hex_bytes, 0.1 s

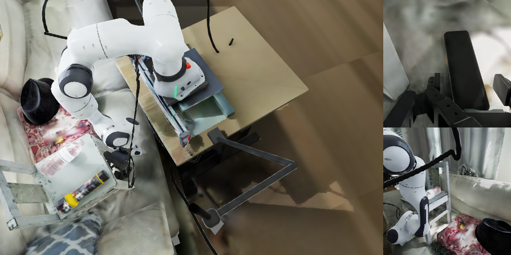R -397 1375 302, -35 68 -65, -89 -2 46, 67. Camera 1358, 0 92 39, 100 0 0

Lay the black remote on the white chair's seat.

7F78018068008008003C8
